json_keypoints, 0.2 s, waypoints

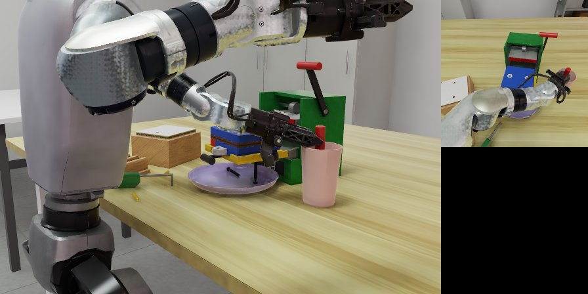R 236 -392 335, 91 -41 8, 42 91 -1, 0. L 370 -170 122, 70 -66 -27, -69 -73 -1, 18. Camera -265 -676 291, 61 76 -22, 78 -62 0
{"right": {"points": [127.5, -342.5, 325.9, 232.2, -401.3, 335.6, 240.5, -383.1, 335.4]}, "left": {"points": [285.5, -90.3, 154.4, 356.5, -183.4, 121.8, 382.7, -155.7, 122.1]}}

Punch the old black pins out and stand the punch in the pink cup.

{"right": {"points": [127.2, -343.4, 326.2, 231.9, -402.1, 336.0, 240.2, -383.9, 335.8]}, "left": {"points": [285.9, -90.1, 155.1, 350.1, -189.8, 121.5, 388.9, -149.4, 122.3]}}
